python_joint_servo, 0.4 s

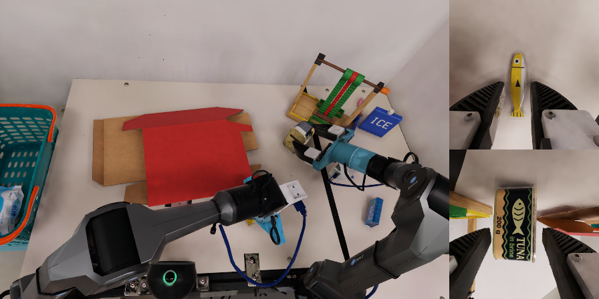R joints -40 107 -48 83 62 40, 388 -324 68, 68 57 -46, -64 77 -1, 69. L joints -71 128 -103 0 58 -2, 175 -184 23, 9 -22 -97, -93 -37 0, 31. Camera 2 -1 711, 47 -12 -88, -5 -99 10
right.servo_j([-0.693, 1.869, -0.841, 1.442, 1.076, 0.700])
right.gripper.move(0.069)
left.servo_j([-1.237, 2.228, -1.805, 0.007, 1.005, -0.036])
left.gripper.move(0.031)

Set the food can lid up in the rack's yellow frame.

right.servo_j([-0.811, 1.705, -0.858, 1.177, 1.150, 0.817])
right.gripper.move(0.074)
left.servo_j([-1.225, 2.066, -1.756, 0.002, 1.048, -0.029])
left.gripper.move(0.064)
